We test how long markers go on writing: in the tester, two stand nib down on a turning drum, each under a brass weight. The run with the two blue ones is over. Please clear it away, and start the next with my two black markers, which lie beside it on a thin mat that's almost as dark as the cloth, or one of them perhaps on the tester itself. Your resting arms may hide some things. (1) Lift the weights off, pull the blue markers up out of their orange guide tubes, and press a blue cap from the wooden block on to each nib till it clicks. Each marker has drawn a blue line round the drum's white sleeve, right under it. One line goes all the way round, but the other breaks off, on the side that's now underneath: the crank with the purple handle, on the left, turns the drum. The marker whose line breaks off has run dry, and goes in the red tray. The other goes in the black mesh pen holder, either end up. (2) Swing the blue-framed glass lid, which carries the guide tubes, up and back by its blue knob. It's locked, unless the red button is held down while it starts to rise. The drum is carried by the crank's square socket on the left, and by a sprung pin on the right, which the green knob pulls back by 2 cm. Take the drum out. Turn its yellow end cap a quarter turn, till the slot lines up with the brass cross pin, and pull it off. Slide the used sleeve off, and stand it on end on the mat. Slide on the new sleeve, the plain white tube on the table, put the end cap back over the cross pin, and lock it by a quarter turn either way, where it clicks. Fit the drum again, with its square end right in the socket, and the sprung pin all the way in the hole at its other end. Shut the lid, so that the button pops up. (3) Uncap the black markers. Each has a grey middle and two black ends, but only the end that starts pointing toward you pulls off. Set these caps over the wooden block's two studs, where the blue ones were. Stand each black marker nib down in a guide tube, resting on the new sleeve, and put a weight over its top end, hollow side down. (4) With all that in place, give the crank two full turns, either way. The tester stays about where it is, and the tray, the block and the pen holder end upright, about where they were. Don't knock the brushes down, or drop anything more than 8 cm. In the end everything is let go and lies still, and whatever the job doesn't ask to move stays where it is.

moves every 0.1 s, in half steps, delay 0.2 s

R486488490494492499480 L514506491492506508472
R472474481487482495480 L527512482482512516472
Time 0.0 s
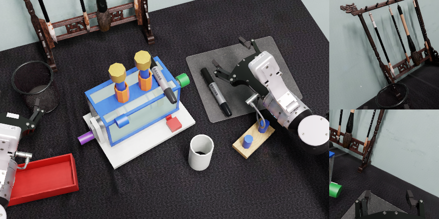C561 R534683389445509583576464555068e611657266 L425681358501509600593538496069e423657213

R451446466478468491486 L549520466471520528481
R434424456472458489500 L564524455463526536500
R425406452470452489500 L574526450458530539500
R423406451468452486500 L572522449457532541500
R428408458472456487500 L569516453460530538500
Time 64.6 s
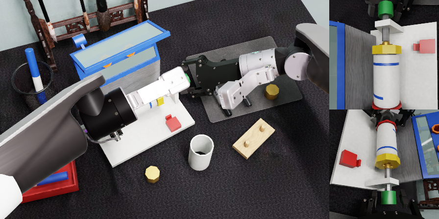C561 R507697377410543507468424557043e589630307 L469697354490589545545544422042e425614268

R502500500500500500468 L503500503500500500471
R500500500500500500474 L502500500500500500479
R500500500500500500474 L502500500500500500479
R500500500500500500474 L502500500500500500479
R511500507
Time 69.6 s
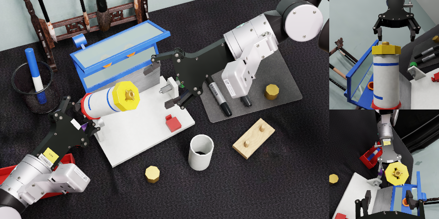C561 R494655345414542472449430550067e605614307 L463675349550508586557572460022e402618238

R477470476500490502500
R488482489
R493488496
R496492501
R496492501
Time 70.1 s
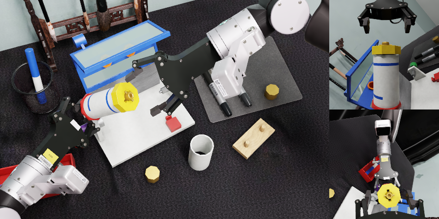C561 R488649339416541465446430546067e602612309 L463675349550507586557572461022e403618238

R498492500
R498494501
R498496501
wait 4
R496508501508492500500
R491514504517482498500
R478524507517482498500
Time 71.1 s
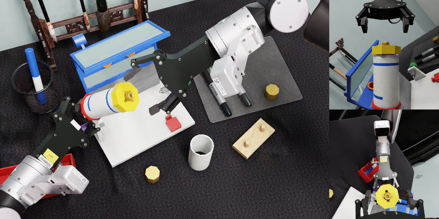C561 R488648339416541464446429545067e601612310 L463675349550507586558572461022e403618238

R469530509515486497500
R471532508507492497500
R476524507
R487516503
R496512499
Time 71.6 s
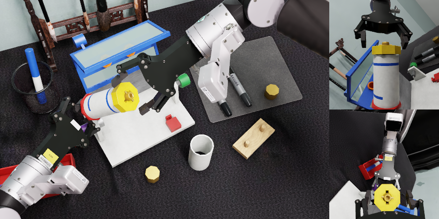C561 R482653340421547459440425530067e591613313 L463675349550507586558572461022e403618238

R500510498
R503510497
R503510497
R503510497
R502506499
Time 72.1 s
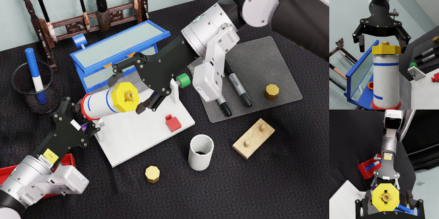C561 R481654341421547459440425529067e589613313 L463675349550507586558572461022e403618238

hold
hold
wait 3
R500500500500500500460
R500500500500500500460
R500500500500500500460
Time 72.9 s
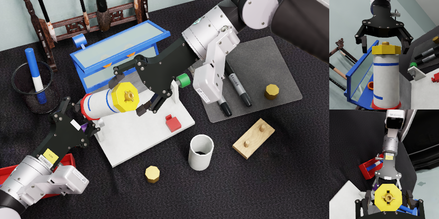C561 R481655340422547459440426530062e589613313 L463675349550507586558572461022e403618238

R500500500500500500460
R500500500500500500460
R500500500500500500460
hold
hold
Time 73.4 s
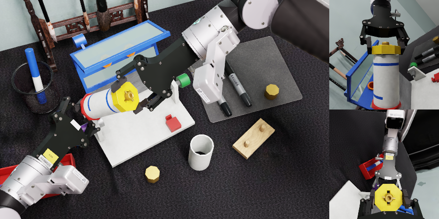C561 R481655340422547459440426530051e590614312 L463675349550507586558572461022e403618238

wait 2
R498500500491508502490
R498500500483518504490
R500500500465532508490
R500498500452542511490
R502500500443548513490
R502500500441552513490
R502500499441552513490
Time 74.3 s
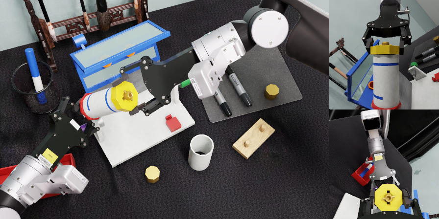C561 R481655341410532470457436563051e598618309 L462675349550507586558572461022e403618238

R502500499441552513490
R502500499443550513490
R503500497443550513490
R501500496448546512490e532532462
R501502496455540510490e522530466
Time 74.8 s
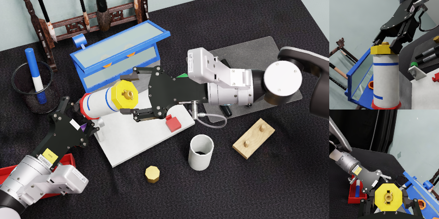C561 R481654343401513505502477597051e613625299 L462675349550507586558572461022e403618238

R501500496463532510490
R501500496470526507490
R499500496478518505490
R499498496487510503490
R499498498493504503490
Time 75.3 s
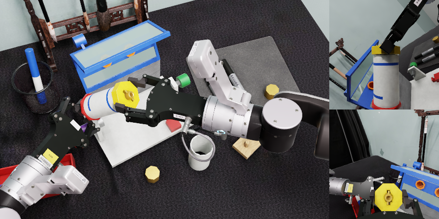C561 R481654344406512532534512593051e617630293 L463675349550507586557572461022e403618238

R497498497
hold
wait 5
R512488495
R527476492
R539464491
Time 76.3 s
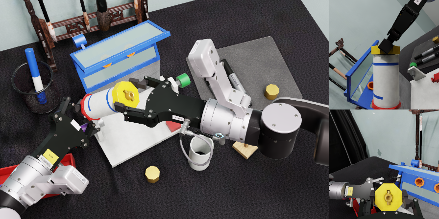C561 R482654343407512535537517591051e618630292 L463675349550507586558572461022e403618238

R545460494 L495500503
R552480508497506495490 L495500503
R556500524496510491490
R571530546490518483490
R586552563485526478490
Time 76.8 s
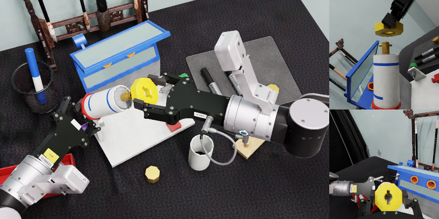C561 R491649342408515536538519590051e626624288 L463675349550507586558572461022e403618238

R598562574484530474490
R603564578484530474490
R606562583484530474490
R606560583484532474490
R606558583484532474490
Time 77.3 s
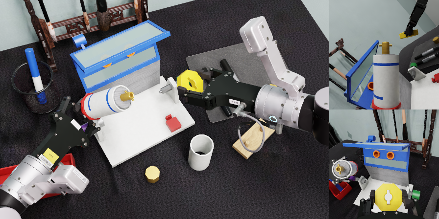C561 R513665357423539551561522576051e632618284 L463675349550507586558572461022e403618238

R606560583484530474490
R605558584486530474490e488514509
R602556584486530474490e480522514
R601562577481532475490
R599566575481532475490
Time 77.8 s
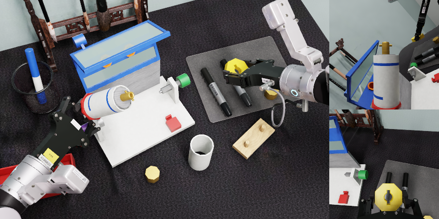C561 R540682376451564559583514554051e631618285 L463675349550507586558572461022e403618238

R588550572487526478490
R577542565488524481490
R560536551491518486490
R542532539494514490490
R524530522497508495490
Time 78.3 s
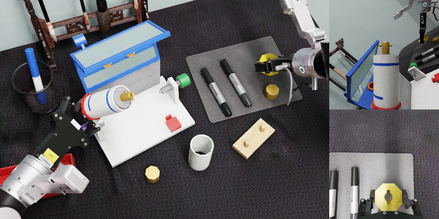C561 R562698391479580556595503531051e623623292 L463675349550507586558572461022e403618238

R509530512
R503526507
R505526503
R506516501
R504506501
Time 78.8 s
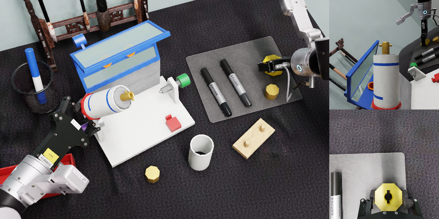C561 R566706395484582555596501527051e619626294 L463675349550507586558572461022e403618238

R504500501
R504500501
R504502501
R504502501
R504500501
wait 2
R502500500500500498518
R502500500500500498518
R502500500500500500516
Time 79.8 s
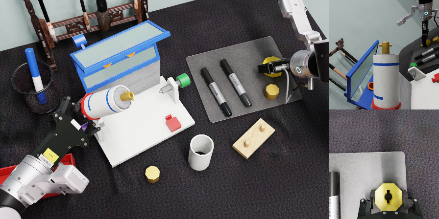C561 R566707395484582555596500527051e618626294 L463675349550507586558572461022e403618238

R500498502500500500505
hold
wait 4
R501478496
R503458488
R496436483503498503500
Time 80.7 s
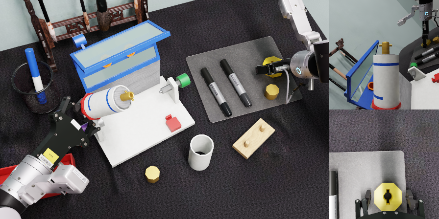C561 R567707395485582555596500527067e619626294 L463675349550507586558572461022e403618238

R489426477505494505500
R457430463511484513500
R433438453516476518500
R411448434517468523500
R404448426519466523500
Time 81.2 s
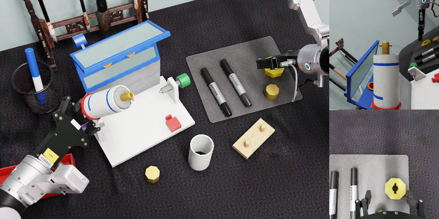C561 R561692389476577558594504534067e626621290 L463675349550507586558572461022e403618238

R403446424521464523500
R401446423521464525500
R401448423519464525500
R401448423519464525500
R401448423519464525500
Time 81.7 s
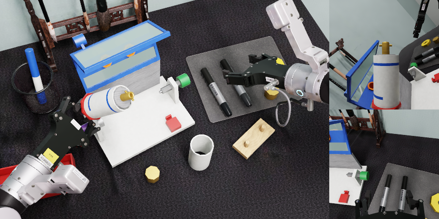C561 R535676372442556559577513563067e633617283 L463675349550507586558572461022e403618238

R401448423519464523500e495524495
R399448423519464525500e487534501
R397444424518466527500
R407450431517468523500
R413452434517470523500
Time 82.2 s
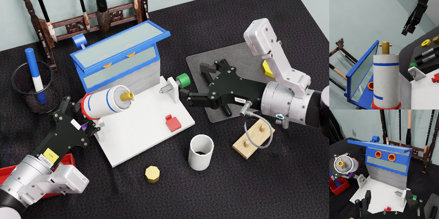C561 R510661354416531545550512586067e632621282 L463675349550507586558572461022e403618238

R425468452512476517500
R432480467509482512500
R437498489506490508500
R440514502503494505500
R445526508
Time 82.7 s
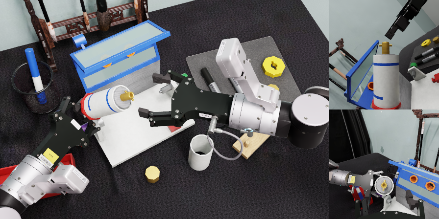C561 R490652342405513528529507595067e624629287 L463675349550507586558572461022e403618238

R448526510
R459518509
R471512508
R486504505
R496500501
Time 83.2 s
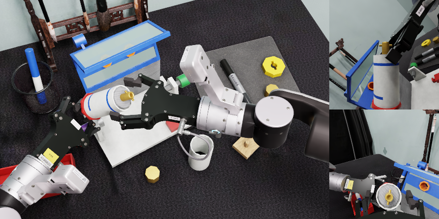C561 R478658344404511527527507596067e614636291 L463675349550507586558572461022e403618238

hold
hold
R500498500500500500460
R500498500500500500460
R500498500500500500460
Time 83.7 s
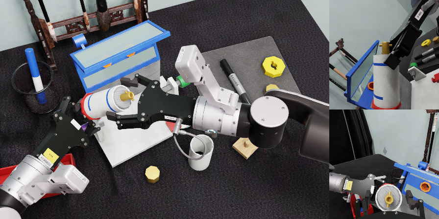C561 R477658344404511527528507596062e612637292 L463675349550507586558572461022e403618238

R500500500500500500460
R500500500500500500460
R500500500500500500460
hold
hold
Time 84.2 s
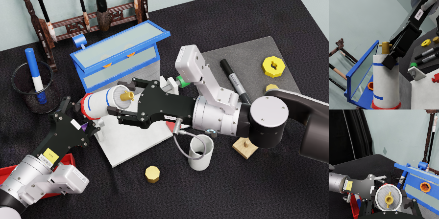C561 R477658344404511527528507596047e613636292 L463675349550507586558572461022e403618238

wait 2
R517484496
R533468491
R559446487
R574432484
R580428482
R578432482
R567448487
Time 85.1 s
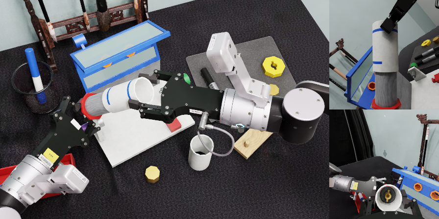C561 R489647341404511527528507596047e624628288 L463675349550507586558572461022e403618238

R556462491
R551496510499502498490
R553522529497504495490
R569556555494508492490
R582572571492510490490
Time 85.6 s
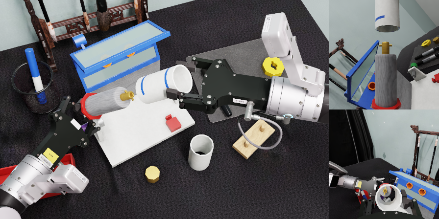C561 R504637341404512527528506596047e635616280 L463675349550507586558572461022e403618238

R591586585489516485490
R590586589488518483490
R584584596483522475490
R579580601480528471490
R569564609479532468490
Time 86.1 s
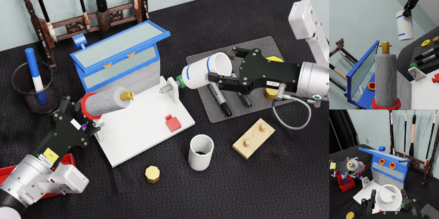C561 R524655360411526536540510591047e636615279 L463675349550507586558572461022e403618238

R566562612476536463490e467526537
R557556614476538462490e451532552
R551550615476540462490
R543542605478536464490
R535534595479532466490
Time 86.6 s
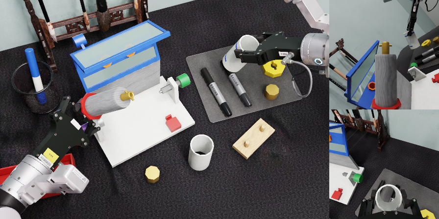C561 R543675387440562550570510571047e628620288 L463675349550507586558572461022e403618238

R526532574483526475490
R517530559488520483490
R511534531492510490490
R501534513497504495490
R500532502
